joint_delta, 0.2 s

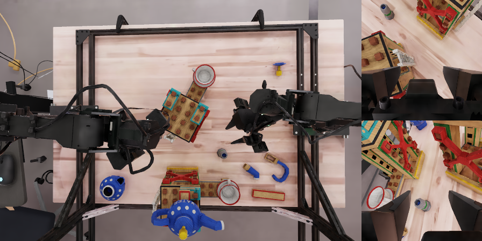R joints -8 71 50 -27 -33 0, -48 -122 191, -47 63 -63, 88 24 -42, 48. L joints -5 89 94 -76 15 -138, -72 128 257, -28 -30 -91, -66 75 -4, 65. Camera -2 8 850, 0 5 -100, 0 -100 -5

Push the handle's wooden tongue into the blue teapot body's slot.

R613457468407564663482 L363511468496461574501
